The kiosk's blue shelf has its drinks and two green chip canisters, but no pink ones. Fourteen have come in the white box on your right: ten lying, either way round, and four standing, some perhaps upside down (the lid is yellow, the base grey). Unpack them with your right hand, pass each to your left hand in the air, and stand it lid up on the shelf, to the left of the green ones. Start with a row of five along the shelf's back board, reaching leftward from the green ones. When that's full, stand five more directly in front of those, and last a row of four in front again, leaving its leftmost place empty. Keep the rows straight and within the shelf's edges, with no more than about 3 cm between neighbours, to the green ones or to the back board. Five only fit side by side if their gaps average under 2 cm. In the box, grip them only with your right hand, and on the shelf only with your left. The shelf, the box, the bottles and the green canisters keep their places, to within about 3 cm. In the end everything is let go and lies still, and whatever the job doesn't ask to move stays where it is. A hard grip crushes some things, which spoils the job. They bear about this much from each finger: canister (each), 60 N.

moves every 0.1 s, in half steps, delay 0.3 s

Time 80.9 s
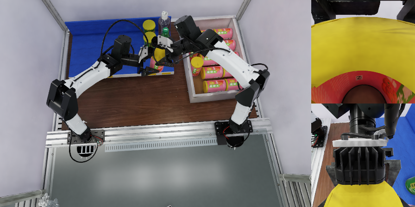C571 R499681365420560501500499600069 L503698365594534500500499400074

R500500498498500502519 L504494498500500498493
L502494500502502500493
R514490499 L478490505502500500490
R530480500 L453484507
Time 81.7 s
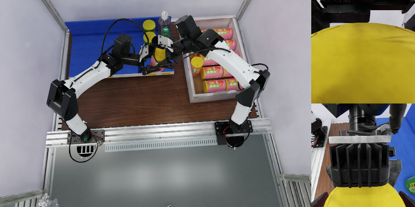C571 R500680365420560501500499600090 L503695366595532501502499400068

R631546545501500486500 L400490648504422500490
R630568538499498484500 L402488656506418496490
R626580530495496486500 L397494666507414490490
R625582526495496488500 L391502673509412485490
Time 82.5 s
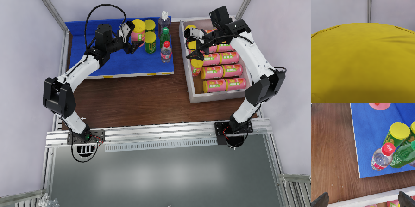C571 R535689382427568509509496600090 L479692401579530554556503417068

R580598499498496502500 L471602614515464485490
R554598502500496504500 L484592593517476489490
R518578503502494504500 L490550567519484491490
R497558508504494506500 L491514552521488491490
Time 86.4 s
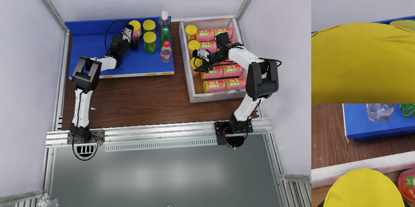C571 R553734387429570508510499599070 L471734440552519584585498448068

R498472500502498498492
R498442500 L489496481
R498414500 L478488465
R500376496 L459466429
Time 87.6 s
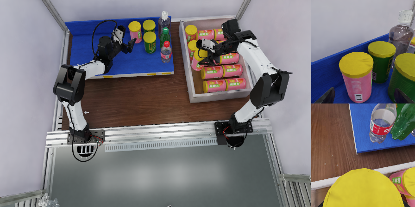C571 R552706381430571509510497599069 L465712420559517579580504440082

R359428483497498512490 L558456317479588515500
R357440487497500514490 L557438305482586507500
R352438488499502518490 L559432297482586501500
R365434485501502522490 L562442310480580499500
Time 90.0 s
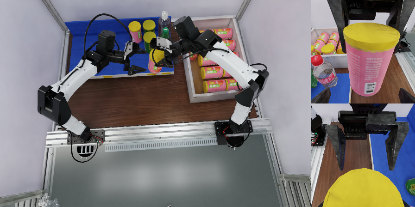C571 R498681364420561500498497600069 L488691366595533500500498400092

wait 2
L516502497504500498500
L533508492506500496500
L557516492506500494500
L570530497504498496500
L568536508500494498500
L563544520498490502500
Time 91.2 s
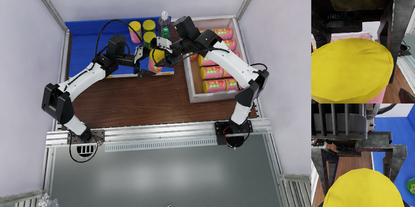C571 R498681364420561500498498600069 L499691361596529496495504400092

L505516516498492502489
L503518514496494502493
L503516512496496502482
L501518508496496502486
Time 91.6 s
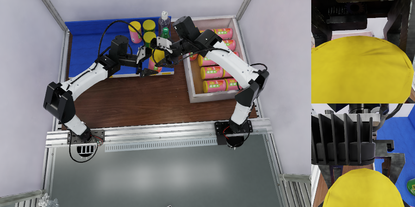C571 R498681364420560499498498600069 L502693362596529498497503400081

R500498502502500500522 L502514504496498502490
R500498502502500500522 L500512502496498502493
R500498502502500500519 L498512502496498502493
R502504502 L498506498500500502493
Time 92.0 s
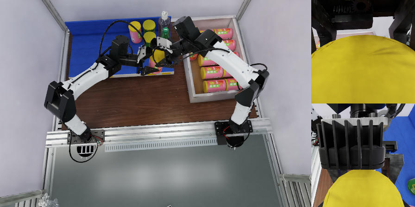C571 R498681364420561499498498600070 L502694364596529500499503400068

R518498503 L476492502502498500490
R536488504 L453482507
R570488529498502494500 L425488547504478502490
R597494544499502490500 L404488584508460505490
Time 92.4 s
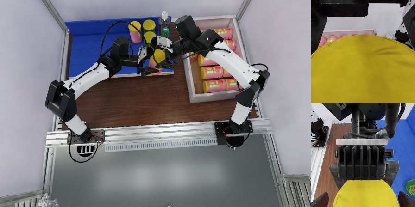C571 R498679364419559500498497600090 L502696364595530500500500400068

R614520566497500486500 L394488623512440503490
R615550578493498482500 L398492646514426505490
R609580579489496479500 L398494658514418501490
R601604581485494479500 L395492666516412497490
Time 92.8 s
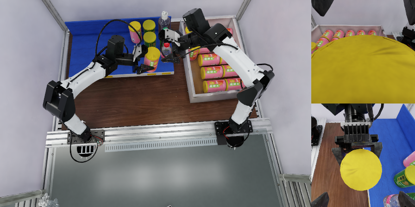C571 R508675372420559507504493600090 L494699371594533510511499401068

R599622579481492481500 L383494667516408493490
R601622575481492483500 L373500668515406489490
R604616569483492489500 L359504659515404485490
R604612563484492493500 L350498653519404481490
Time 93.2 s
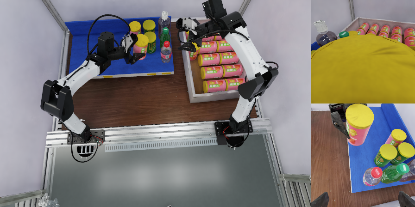C571 R527680389425564514509489599090 L480701392582535544546503412068

R603618555482492497500 L348510644524408477490
R599626551482494499500 L353524639526412476490
R577634541480494501500 L392550621525432480490
R558638530480492503500 L429568604523452483490
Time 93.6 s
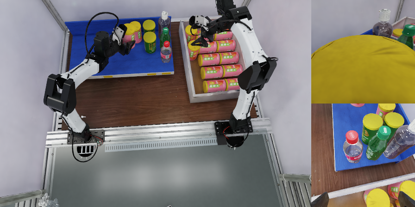C571 R545693404430569515512490599090 L463707414557532576580503439068

R519626513480490505500 L463546578523472489490
R494612502482490507500 L480508561525484492490
R483582491484492507500 L489452547529490492490
R481558485484494507500 L490436535525492492490
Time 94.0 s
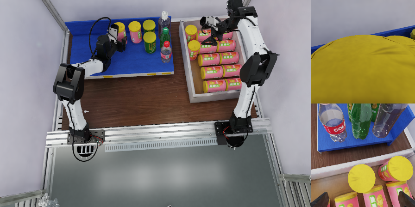C571 R560707414432571516514491599090 L449727430532530590594499466068

R483546483484494507500 L488438527520494493490
R483544479482494507500 L488438525518494495490
R485546477480494507500 L488442523518496495490
R486546475480494507500 L490444523518496495490
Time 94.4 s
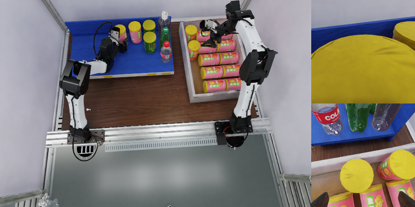C571 R561713416432571516513490599090 L449732433530527592595499469068

R487544477480494505500 L491450519516496497490
R491536479484496503500 L489466513510496499490
R495518486490498501500 L490484507
R497502488 L494498502
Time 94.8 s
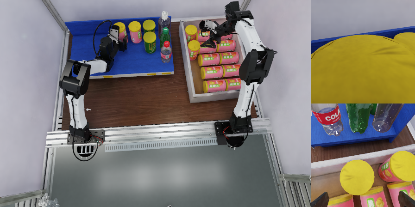C571 R560715416430570513512493599090 L449727435530522593595498470068

R496492494
R496492496
R498492498
R500492500
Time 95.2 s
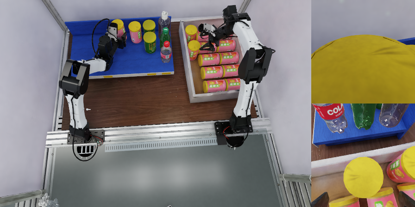C571 R560720414429570508511499599090 L448724437528518594596499472068

R500492500
R502492500
R502492500
R502492500
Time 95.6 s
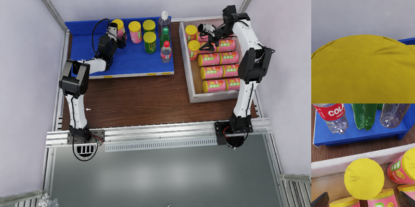C571 R559720414429570508510499599090 L448724437528518594596499472068

R502492500
R502492500
R502492500
R502492500
R502494500
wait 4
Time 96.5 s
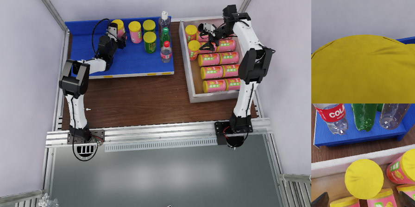C571 R559719414429570509510498599090 L448725437528519594596499472068

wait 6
R488522503 L502508506
R476542504 L505520512502500498490
R462568504 L507530516
R449580511 L509542521
R449574519 L505554516
R454568525508502501500 L503552512
R470552524506502500496 L501538508
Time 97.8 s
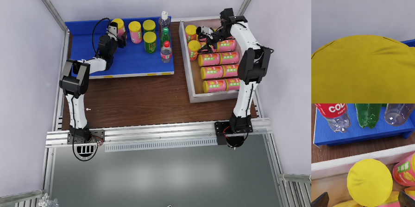C571 R557723412429571506510501599090 L448724438528518594596499472068

R485542519 L502524506
R493536516500504500490 L502516506
R497536512496502500493 L502516506
R497536510496502500489 L502518506
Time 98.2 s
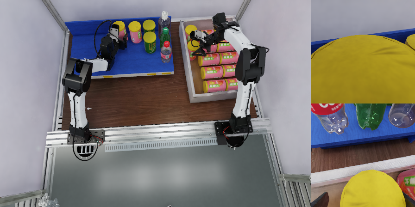C571 R550730413429570508509498600088 L448730439528520594596499472068

R497532508496502500493 L502520504
R497528508496502500482 L502520504
R498518504496502500486 L502520504
R498510500498500500491 L502520502500500500514
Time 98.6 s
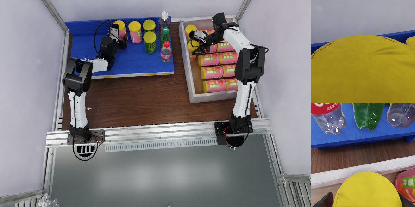C571 R550732414429570509510497599077 L448729439528518594596499472068

R500508500498500498492 L500512502500500500511
R498490500500500498492 L500500500502500498509
R498472500500500498492 L500500500
R498440498 L493496478
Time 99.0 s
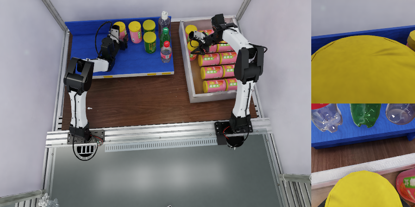C571 R550734415429570509511498599069 L449732440528518594596499472068

R498406498 L489490457
R497364486496502502490 L475468416494500502500
R498334470492506503490 L468434382
R501330422476514504490 L502396374495522508500
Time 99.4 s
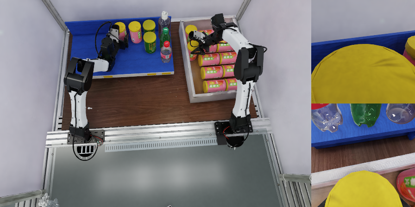C571 R550732415430571508511499599069 L449731440528516595596499472079

R504330380464520504490 L542382380495544516500
R482326349466516504490 L585414387486570525507
R458314339476512504490 L614470377472588534507
R420326346492502505490 L629508360464600536513
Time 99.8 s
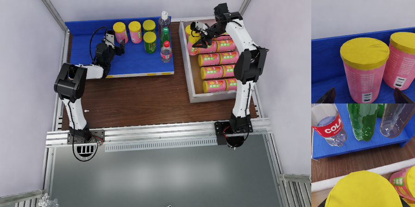C571 R550717413430571507515505599069 L445721425530517594595500470079

R393344357499494508490 L632508346464608534508
R378364378511490511490 L621482328471608522506
R375376394517488513490 L608456315477608515500
R370390405527486518490 L597442302480604505500
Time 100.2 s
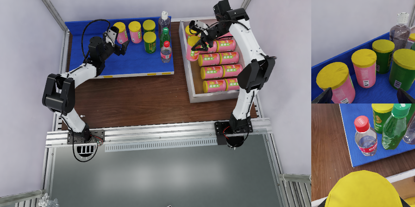C571 R542696393431572500518517597069 L458708412557525578579509440089

R363390415536484526490 L589436295480602501500
R370412431538488531490 L583446305478594497500
R377434446536490532490 L578452317478586495500
R414460472528498526490 L567476358478564495500
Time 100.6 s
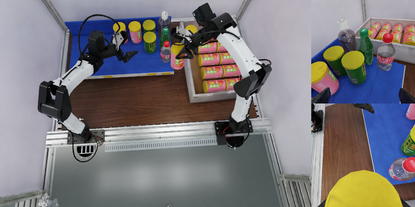C571 R520687375430571493506515599069 L472698393583533545544509411092

R438476494523502522490 L559494394480546497500
R469466510521506519490 L535504428482530499500
R487454513519506519490 L517508451486520501500
R497444512517504517490 L506512464486514503500
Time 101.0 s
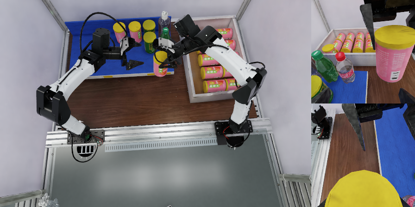C571 R501686363426566493496506600069 L484690373594531512511506401092

R502440506515502517490 L502516470486510503500
R504438504515502515490 L502518470486510503500
R506440502515502515490 L502516470486510503500
R506444500513500513490 L502516474486510503500
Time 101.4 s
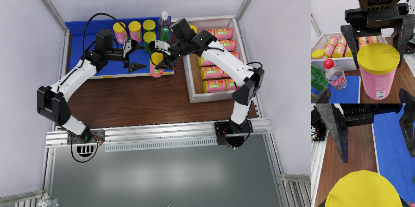C571 R498688365425565496498504600069 L487688369595530506505505400092

R506454500509500511490 L503514478490508503500
R502474500506500506490 L501510486494504502500
R498494502 L500506494
R496502504
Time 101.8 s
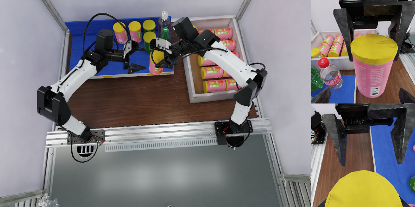C571 R498684365422563499499500600069 L487689368595531503503502400092

R498504502
R498504502
R498504502
R498504502
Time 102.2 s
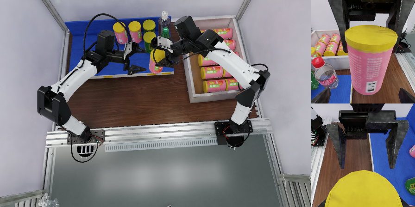C571 R499680364420560501499497600069 L488690366595531500500499400092

R498504502
R498504502
R498504502
R498504502
R498504502 L500496502
R498506502 L500496502
R498506500 L500496502
R500504500
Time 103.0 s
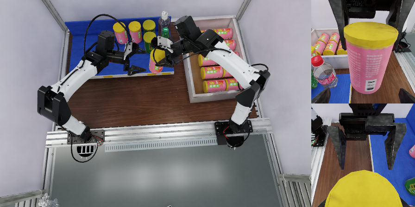C571 R499680364420560501499497600069 L488691365595532500500498400092

hold
L520504497
L539508492504500498500
L563516490
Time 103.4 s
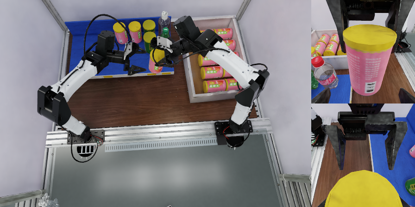C571 R498681365420560501499497600069 L488691366595531500500499400092

L576526495504498498500
L574528507
L565532516498492500500
L541522521498492502494
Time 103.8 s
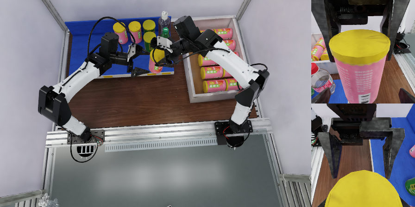C571 R498681365420560501499497600069 L493691363595530498497502400092

L523510520498492500494
L511500519500492500489
L507494516500494500493
L505496514500494500489
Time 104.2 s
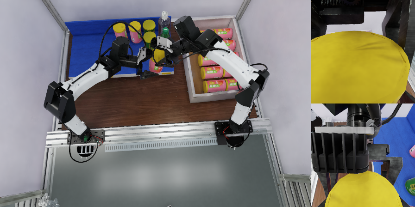C571 R498681364420560500499497600069 L502695362595530498497502400089

L505496510500496500493
L505496508500498500482
L506498506500498500486
R500500502502502500522 L504496504500500500490
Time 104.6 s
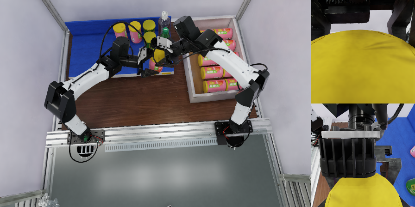C571 R498681364420560500498498600069 L503695363595530500499502400077

R500500502502502500522 L502496500500500500493
R500500502502500500518 L502494500500500500493
L500494498500500500493
R518492503 L476488502
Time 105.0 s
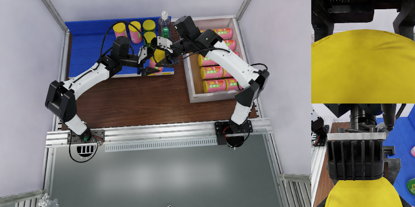C571 R499681364420560499498498600071 L503696364595530501500502400068

R536480506 L451484507502496500490
R564478538500504498500 L415480543502480500490
R588476566498506498500 L383472573506464500490
R596496596496506498500 L357472605508446501490
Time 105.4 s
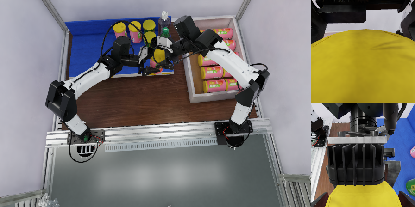C571 R498680364420560500498498600089 L503696364595530500500501400068

R591524612494504498500 L350484621506432502490
R581562617488502497496 L351496627504424502490
R577584613486502497500 L351502631502420500490
R581582607488502501500 L343496628506418494490
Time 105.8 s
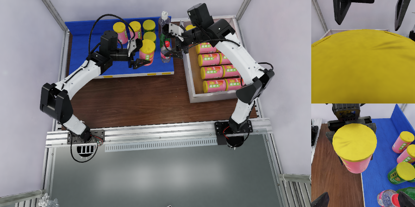C571 R511674379419558509506493600089 L489691376593531518518503402068

R583568604492502505500 L333488627509416493490
R588558600495502510500 L326488621513414489490
R590560600497502510500 L320488615515414487490
R592572592495502510500 L320510611517416485490
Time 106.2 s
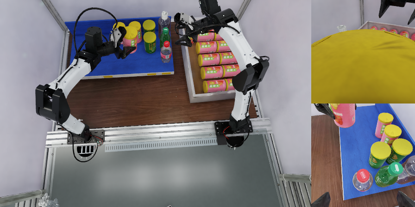C571 R523685399421561513513497599086 L471693393582533546549502413068

R594576590497504512500 L320530611517418485490
R593584584497504512500 L348580612517428485490
R593586584501504514500 L375620610515440487490
R575584577503502514500 L420636593515458491490
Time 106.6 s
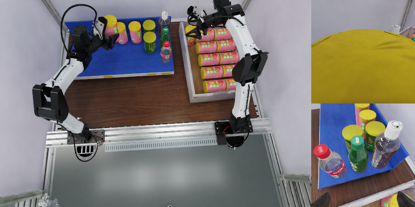C571 R540697420421559519521497598086 L444693413555527579582502442068

R558586568503502514500 L451626577514472493490
R523568546503498512500 L471576552518482495490
R496550528503496510500 L479532539522488497490
R483522511503494508500 L480484525524490498490
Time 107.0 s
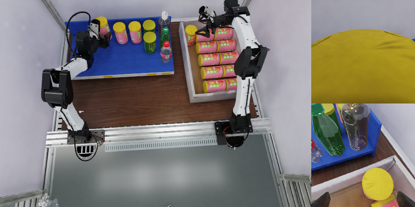C571 R557712434421557524528499596086 L429716429534527590594498466068

R484506501501494508500 L481458519524492498490
R486506493497494508500 L481452513522494497490
R487508487493494508500 L481456511518494499490
R487510487493494508500 L481464509516496499490
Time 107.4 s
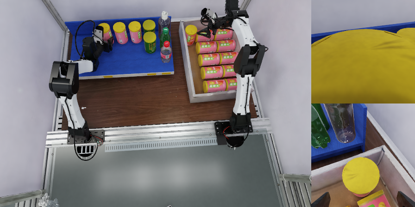C571 R560720440421555527530497595086 L428730434530527591595497470068

R487510485491494507500 L482468507514496499490
R489512487491494507500 L486472507512496501490
R491512487492496503500 L490480505508496501490
R495512490494498502500 L490488503
